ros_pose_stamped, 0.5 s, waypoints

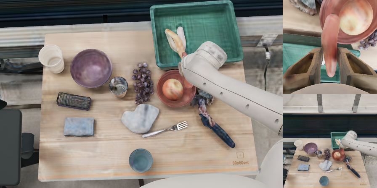R 639 -168 125, 36 3 -93, -11 99 -1, 30. Camera 167 56 1322, 31 -4 -95, -12 -99 0
pose: {position: {x: 0.6393, y: -0.1684, z: 0.1247}, orientation: {x: -0.055, y: 0.981, z: 0.008, w: 0.183}}
gripper: {position: 0.0304}

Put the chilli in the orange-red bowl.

pose: {position: {x: 0.6392, y: -0.1648, z: 0.0955}, orientation: {x: -0.055, y: 0.981, z: 0.009, w: 0.184}}
gripper: {position: 0.0012}
